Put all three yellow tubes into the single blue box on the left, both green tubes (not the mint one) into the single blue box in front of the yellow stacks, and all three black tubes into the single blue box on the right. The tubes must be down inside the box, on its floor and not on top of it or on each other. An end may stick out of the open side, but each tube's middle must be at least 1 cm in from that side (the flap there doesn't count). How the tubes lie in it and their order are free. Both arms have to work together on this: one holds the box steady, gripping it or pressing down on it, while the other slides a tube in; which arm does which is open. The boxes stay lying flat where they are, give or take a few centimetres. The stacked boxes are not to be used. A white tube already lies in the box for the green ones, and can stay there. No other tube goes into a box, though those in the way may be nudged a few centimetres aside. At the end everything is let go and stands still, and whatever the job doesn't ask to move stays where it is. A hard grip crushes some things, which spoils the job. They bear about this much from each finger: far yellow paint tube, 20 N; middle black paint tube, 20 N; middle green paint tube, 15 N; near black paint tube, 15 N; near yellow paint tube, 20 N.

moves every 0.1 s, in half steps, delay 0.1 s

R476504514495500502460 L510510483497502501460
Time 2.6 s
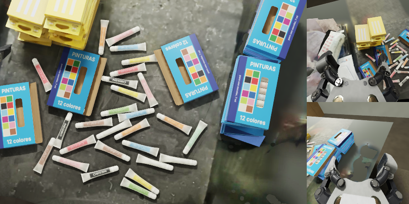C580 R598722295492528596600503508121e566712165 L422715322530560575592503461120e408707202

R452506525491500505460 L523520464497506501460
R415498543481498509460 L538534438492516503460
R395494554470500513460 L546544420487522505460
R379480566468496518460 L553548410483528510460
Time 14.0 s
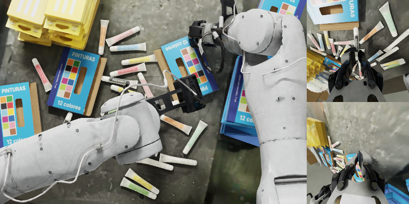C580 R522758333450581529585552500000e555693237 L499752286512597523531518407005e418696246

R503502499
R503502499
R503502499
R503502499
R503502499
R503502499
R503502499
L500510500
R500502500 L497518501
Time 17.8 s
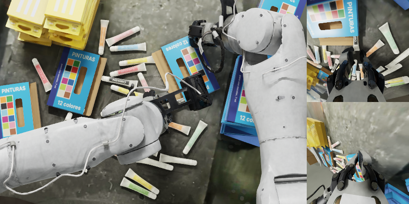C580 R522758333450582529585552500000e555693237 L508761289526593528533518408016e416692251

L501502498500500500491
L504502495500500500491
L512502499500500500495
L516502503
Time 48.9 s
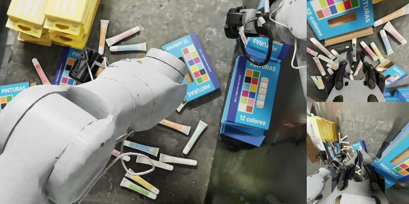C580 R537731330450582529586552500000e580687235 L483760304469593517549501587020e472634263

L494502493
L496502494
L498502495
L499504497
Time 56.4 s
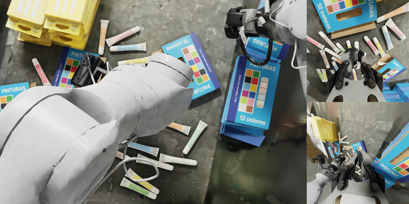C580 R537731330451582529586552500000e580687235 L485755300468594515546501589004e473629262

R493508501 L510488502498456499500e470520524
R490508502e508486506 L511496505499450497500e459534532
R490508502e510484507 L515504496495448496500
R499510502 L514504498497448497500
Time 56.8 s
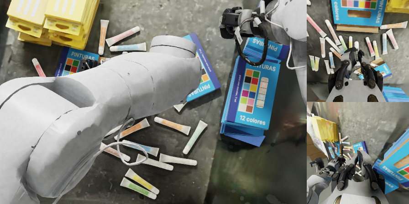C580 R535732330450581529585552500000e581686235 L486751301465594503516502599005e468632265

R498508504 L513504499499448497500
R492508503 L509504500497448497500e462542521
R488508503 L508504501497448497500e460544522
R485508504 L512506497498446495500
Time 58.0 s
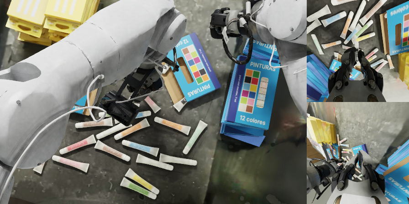C580 R531738332451582529586552499000e579685237 L492752299487595471419507558005e456646271

R485516504 L509502495500448496500
R485516504 L507504494499448497500
R485516504 L506502496499448497500
R488516503 L507502499501448498500
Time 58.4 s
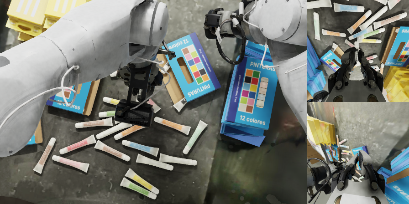C580 R528742333450582529585552499000e576685238 L493752299503595469402509517005e447646273

R488514503 L507502494501450498500
R489514504 L507502494502450496500
R488514503 L508504492500448496500
R490514502 L509504491499448497500
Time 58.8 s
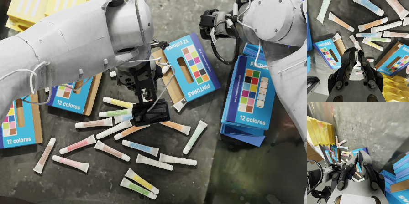C580 R526745334450582529585552499000e574686239 L495752299515596475403510479005e436646275

R490512502 L509504491501450498500
R492514503 L509504491501450498500
R492514503 L509504489499450497500e464504497
R492512503 L509504489499450497500e475494498
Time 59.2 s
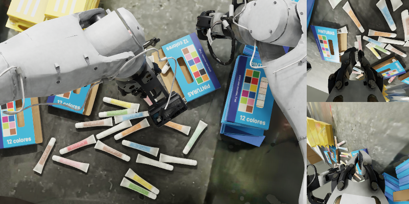C580 R525748334450582529585552499000e572686240 L498753297525595484418512444005e426651274

R492510503 L502504496504450502500
R493512501 L503504499504450502500
R495512502 L506504492503450499500
R496512500 L506506492502450501500
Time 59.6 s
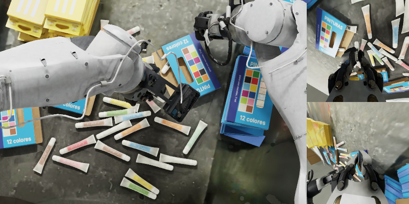C580 R524750335450582529585552499000e571686240 L500753297529596495441514420005e421651274

R496510500 L507506490500450500500
R495510502 L509506491500450500500
R494510499 L506506492500448500500
R496508500 L508506492502448501500e498536490
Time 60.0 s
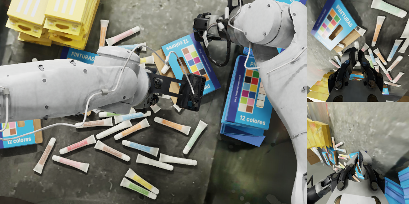C580 R524752335450582529585552499000e570686240 L502753296528596508475516404005e419654273

R496508500 L509508491501450503500e504540491
R496508500 L512510488497450501500
R496508500 L514508489500450500500
R496508500 L511508490500456500500
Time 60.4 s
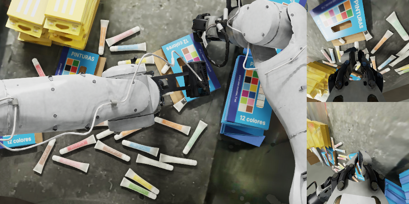C580 R523753335450582529585552499000e569686241 L504754296521595522518518403005e421661271

R497506501 L509510489499464502500
R497506501 L506512492499472502500
R497504501 L505512494499478502500
L502510496499488502500
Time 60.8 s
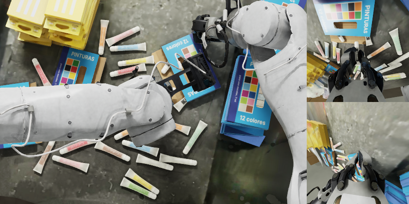C580 R523755335450582529585552499000e568686241 L507755295514595527542519411005e425664271

L502504496e498514495
L496504498e494512495
L497504497
L496504500
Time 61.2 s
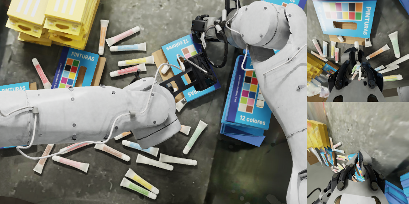C580 R523755335450582529586552500000e568686241 L507756295513595527544519412005e426666270

L496504500
L496502498
hold
hold
hold
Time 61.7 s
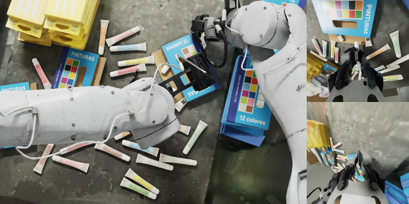C580 R523755335450582529586552500000e568686241 L507756295513596527544519412005e426667270

hold
R500508500
R500516500
R501518498
R501516498
R500510500
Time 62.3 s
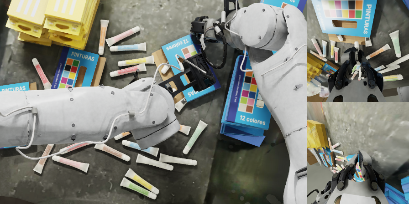C580 R523758335450582529586552500000e566686241 L507756295513596527544519412005e426667270

R500508500
R501506498
R502506496
R502506496
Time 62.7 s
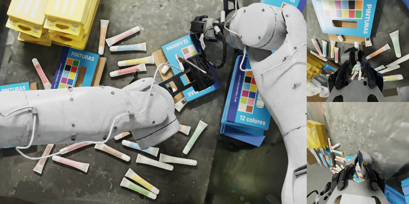C580 R523758336450582529585552500000e566685242 L507756295513596527544519412005e426667270

R502506496
R502506496
R502506496
R502506496
R502504496
R501504498
R499504497
R502504496
R502504496
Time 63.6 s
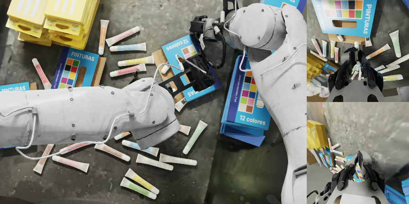C580 R523758336450582529585552500000e566685242 L507756295513596527544519412005e426667270

R501504498
R501504498
R503504497
R501504498 L504508502
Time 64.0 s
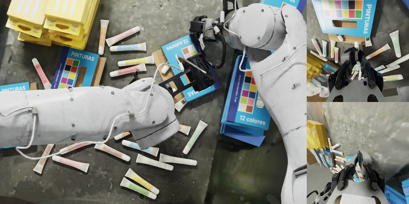C580 R522758336450582529585552500000e566685242 L507756295513596527544519412005e426667270

R500502500 L506518501
L508518501
L510516502
L515512506
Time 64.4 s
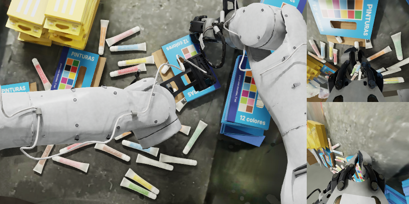C580 R522758336450582529585552500000e565685242 L507759295512596527545518413005e427668269

L516508507
L520504509
L522502510
L521500507
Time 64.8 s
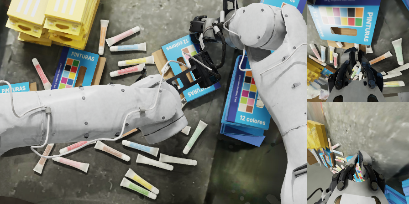C580 R522758336450582529585552500000e565685242 L510760297512596527545519412005e430669269

L517500505
L512500503
L507500499
L503500497
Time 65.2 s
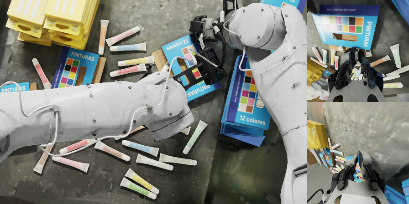C580 R522758336450582529585552500000e565685242 L513760299512596527545519413005e433669269

L503500497
L503500497
hold
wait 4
L500500500500500500513
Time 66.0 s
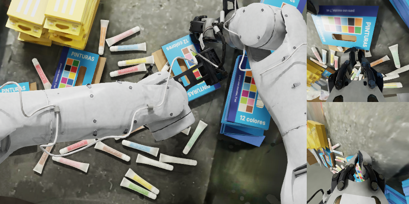C580 R522758336450582529585552500000e565685242 L513760298512596527545519412005e433669269

L500500500500500500513
L491502496505500489508
L483506490512500479500
L464508482506500487500
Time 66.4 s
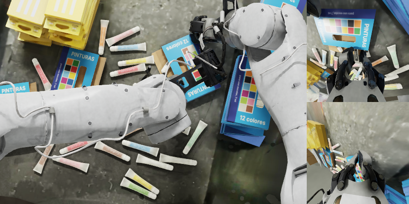C580 R522758336450582529585552500000e565685242 L513760298518594530545519413016e430670269

L460506476
L464500482
L463500484
L463502484
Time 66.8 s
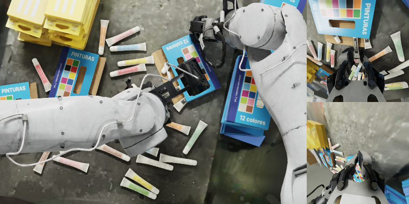C580 R522758336450582529585552500000e565685242 L506760294522593531546518413016e420670267

L465502485
L480502491
L491502496
hold
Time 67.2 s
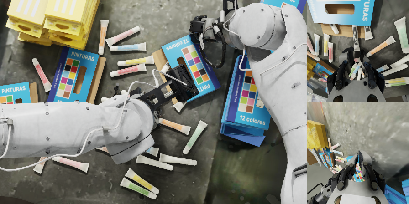C580 R522758336450582529585552500000e565685242 L502761291522593530546518413016e416670267

L497502503
L497502503
L497502503
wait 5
L501500494500498500491
L502502490500498500491
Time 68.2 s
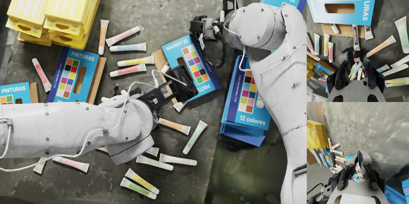C580 R522758336450582529585552500000e565685242 L501761291521593531546518413014e416670267

L517502497500500500495
L527502508
L534500513
L531498514
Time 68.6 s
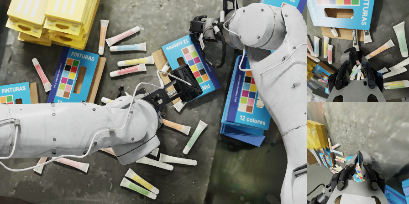C580 R522758336450582529585552500000e565685242 L503761292521593531547519414005e418671267

L529496513
L529496513
L531496514
L531496514
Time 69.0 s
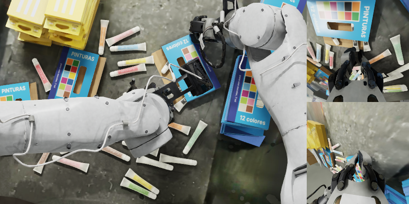C580 R522758336450582529585552500000e565685242 L509762295521593531547519414005e424671267

L522496510
L513496506
L488482501
L468468499
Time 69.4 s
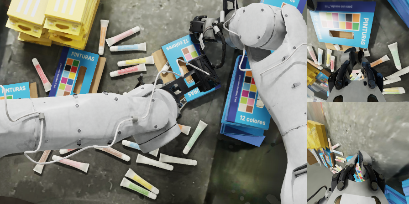C580 R522758336450582529585552500000e565685242 L512761296521593531547518413005e426671268

L475474502
L495486502
L504494500
L504494502e497506497
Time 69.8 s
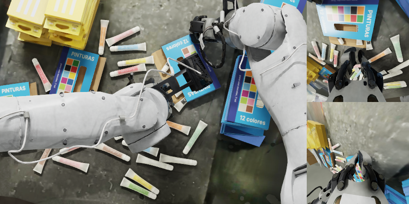C580 R522758336450582529585552500000e565685242 L508758296521593531547518413005e422669268

L504494502
hold
hold
hold
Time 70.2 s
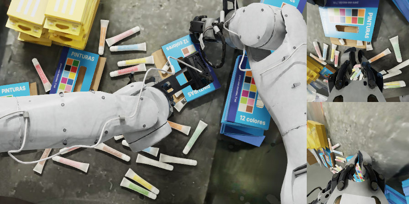C580 R522758336450582529585552500000e565685242 L509757297521593531547518414005e422670268

hold
R500502500 L509502480488494497500
L516504459476488496500
L522506451470486493500
L526504452471486491500
L515512472485492495500
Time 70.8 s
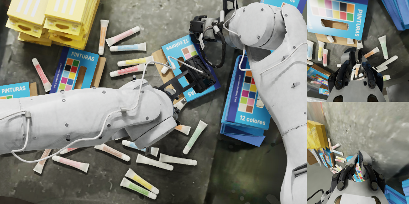C580 R522758336450582529585552500000e565685242 L511758289522596517554502416005e423672267

L506520492
L503516499
L503510499
L509504504
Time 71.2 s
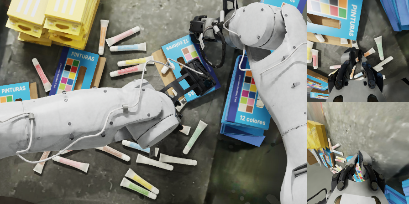C580 R522758336450582529585552500000e565685242 L512760287523596513556498417005e424675266

L516502509
L517500510
L515500511
L510498507
